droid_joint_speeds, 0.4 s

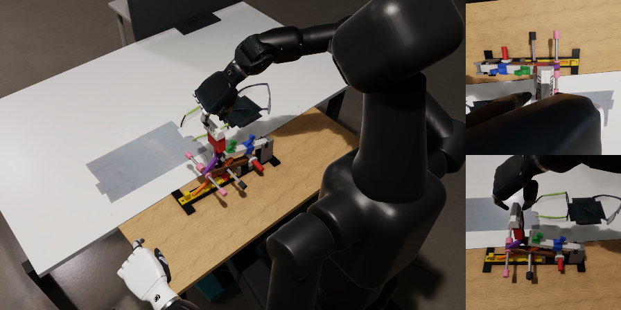R joints -107 -22 90 22 4 -23 27, 451 97 257, -5 1 -100, 2 100 1, 31, tips -31 83 170, -32 136 177, -33 99 117, -52 101 114, -69 103 109. L joints 14 17 55 -35 17 -7 -41, 277 397 162, 78 -40 -49, 63 45 64, 31, tips -7 86 173, -7 137 185, 6 98 122, 25 101 123, 44 103 122. Camera -267 552 1054, 55 -39 -74, -58 -81 0

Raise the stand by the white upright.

[-0.17, -0.17, -0.02, -0.45, -0.17, 0.34, -0.04, 0.62, 0.000, 0.000, 0.000, 0.000, 0.000, 0.000, 0.000, 0.000, 0.000, 0.000, 0.000, 0.000, 0.000, 0.000, 0.000, 0.00, 0.00, 0.00, 0.00, 0.00, 0.00, 0.00, 0.66, 0.000, 0.000, 0.000, 0.000, 0.000, 0.000, 0.000, 0.000, 0.000, 0.000, 0.000, 0.000, 0.000, 0.000, 0.000]
